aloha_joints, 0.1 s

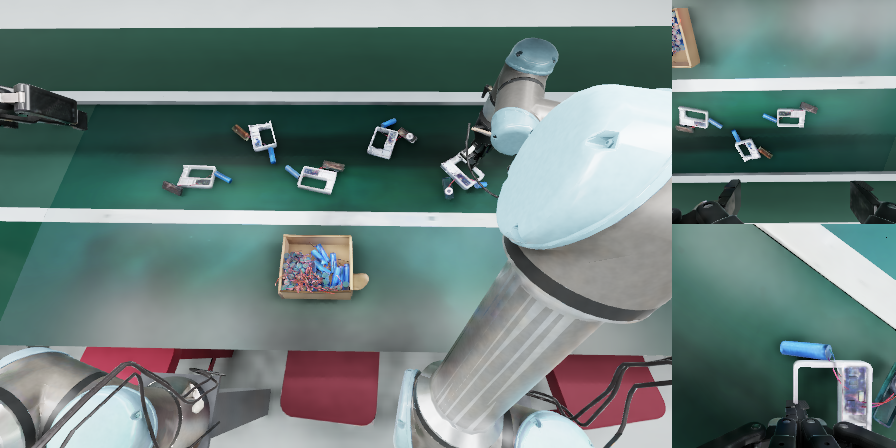R joints 75 -65 105 -130 -90 -53, 598 -326 41, 0 0 -100, -62 79 0, 3. L joints 73 -127 112 -103 -82 -15, 370 369 424, 47 0 -88, -1 100 0, 87. Camera 79 -25 766, 42 4 -91, 5 -100 -2
[1.278, -2.210, 1.963, -1.796, -1.438, -0.263, 1.00, 1.313, -1.129, 1.827, -2.274, -1.575, -0.918, 0.03]

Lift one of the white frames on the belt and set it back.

[1.278, -2.210, 1.963, -1.796, -1.438, -0.263, 1.00, 1.314, -1.086, 1.850, -2.336, -1.575, -0.918, 0.00]
